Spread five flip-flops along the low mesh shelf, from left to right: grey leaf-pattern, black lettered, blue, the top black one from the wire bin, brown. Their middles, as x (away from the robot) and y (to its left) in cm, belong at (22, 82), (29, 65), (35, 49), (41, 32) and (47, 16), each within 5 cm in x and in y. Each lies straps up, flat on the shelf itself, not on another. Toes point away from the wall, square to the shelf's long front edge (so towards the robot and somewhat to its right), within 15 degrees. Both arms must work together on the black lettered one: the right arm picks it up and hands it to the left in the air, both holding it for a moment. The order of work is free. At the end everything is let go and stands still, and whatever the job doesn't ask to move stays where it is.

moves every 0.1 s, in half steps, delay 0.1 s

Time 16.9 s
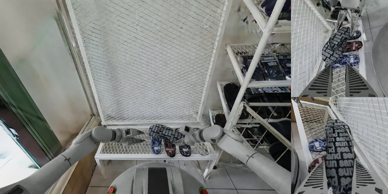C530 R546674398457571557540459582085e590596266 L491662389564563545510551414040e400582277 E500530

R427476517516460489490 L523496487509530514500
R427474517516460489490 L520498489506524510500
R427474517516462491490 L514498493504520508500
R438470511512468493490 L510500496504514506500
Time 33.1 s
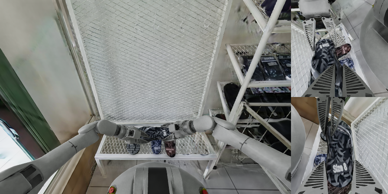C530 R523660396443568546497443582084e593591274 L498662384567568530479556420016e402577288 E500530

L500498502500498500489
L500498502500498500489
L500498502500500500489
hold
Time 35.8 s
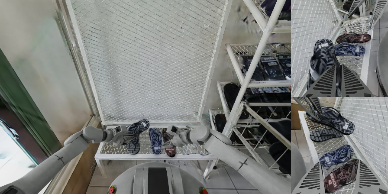C530 R526665390461570559548461579109e585599259 L470666396556564553537538415012e398581274 E500530

R482534495487540513500 L435518521483460487490
R482532497487542513500 L435516521485460487490
R482536497487542515500 L433516523485458487490
R480536495485542515500 L435518521483458485490
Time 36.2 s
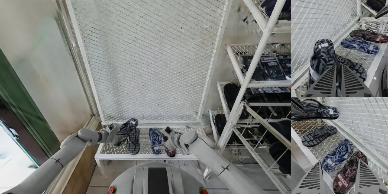C530 R523671390472573563572473564109e569604257 L456669402545565561564525427012e400584271 E500530

R480538491485542515500 L437516521483460485490
R476536491485540515500 L435518523483460487490
R473538489485540515500 L433516525485458487490
R473538489485540515500 L435526527485458487490
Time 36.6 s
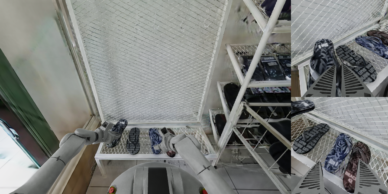C530 R520678389484576562589484542109e549603257 L442672407533568566584510447012e403587271 E500530

R469538487485540515500 L437538525485460485490
R473532489487534513500 L461558518489474488490
R472526491489528513500 L482574509494486494490
R482516499492522508500 L498566504
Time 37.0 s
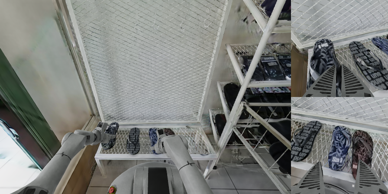C530 R516685387493581558598495519109e532598259 L430682411523571566595499468012e408589275 E500530

R484512501494518506500e483486517 L500552504
R490508502496514506500e499494514 L502538504
R502506504498510502500 L502530504
R502506504498508502500 L502520504
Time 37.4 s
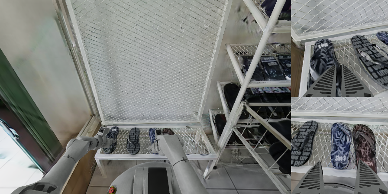C530 R513688387496583555600500508109e527595262 L430692411523572566595498469012e411590279 E500530

R500506502498508502500 L500516504
Re508504508 L500508504
Re514506503
R510500504 L502498502
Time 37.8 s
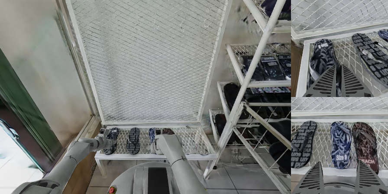C530 R512689386497584554600501504109e527594263 L430695411522572566595498469012e412589281 E500530

R504500504
hold
hold
hold
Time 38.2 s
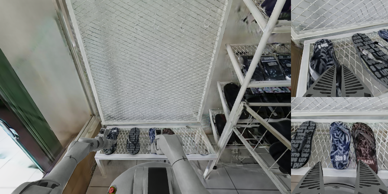C530 R513689387498584554600501503109e527594264 L430695411522572566595499469012e412589281 E500530

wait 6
R498508506500500500484 L500498500500500500529
R499514514500500500484 L500498500500500500529
R499526526500502500492 L500500498500500500524
R502536534e518492547 L498504496
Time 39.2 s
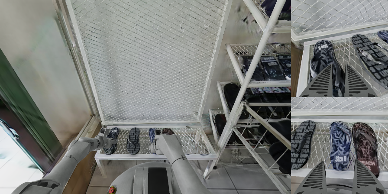C530 R513691389498584555600500504092e528594266 L431694412523571566595499469038e412589281 E500530

R500532534e522492549 L498490496
R510524534 L498476496
R505516528500502500500 L496456492
R499512522 L495444488
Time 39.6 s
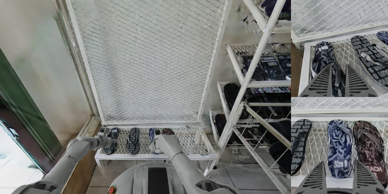C530 R513697394499584554600500502092e531592274 L431690411523571567595499469040e411590279 E500530

R499510518 L495448486
R499508514e515496521 L495460486
R498504508e519502513 L496470490
R510500508 L498476492
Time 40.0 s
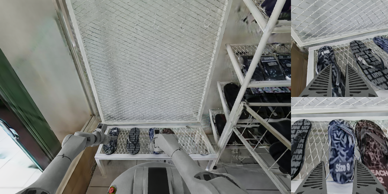C530 R512700397498584554600502502092e531590278 L430681410522571567595499469040e408590273 E500530

R506498504 L498480494
L498484494
L498492496
hold
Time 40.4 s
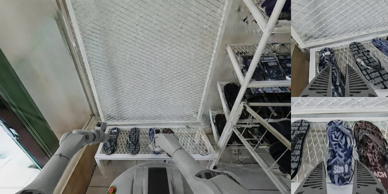C530 R513699398498584554600501502092e533591279 L430677409522571567595499469040e407590272 E500530

hold
hold
hold
hold
R500502498500500500460
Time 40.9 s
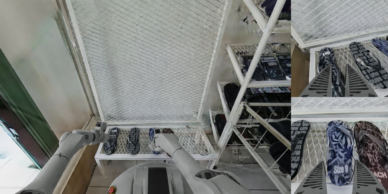C530 R513699398498584554600501502092e533591279 L430677409522571566595499469040e407590272 E500530

R500502498500500500460
R500502498500500500460
R500502498500500500460
R500502498500500500460
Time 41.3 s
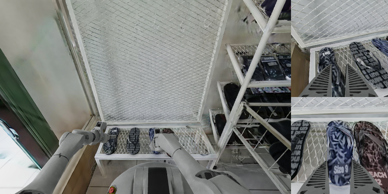C530 R513699398498584554600501502071e533591279 L430677409523571566595499469040e407590272 E500530

R500502500500500500460
hold
hold
hold
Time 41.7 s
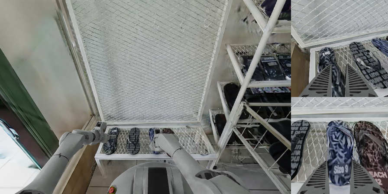C530 R513699398498584555600501502071e533591279 L430677409523571566595499469040e407590272 E500530

hold
R500486500 L510498498502506502500
R500474500 L520496493504512504500
R502444500 L536492488508522508500
R502424498500498500490 L545490486511528512500
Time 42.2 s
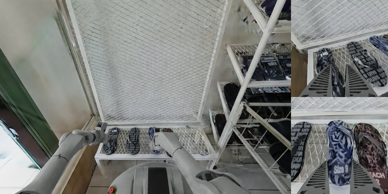C530 R512695398498584554600501502071e533592278 L433676408526571566593501463040e406589271 E500530

R506422500506486496490 L553488482513534513500
R512432501510472492490e561534479 L559484479515536513500
R516460499511464487490e585536484 L561484477515538513500
R528482505513462485490 L563486477515538513500
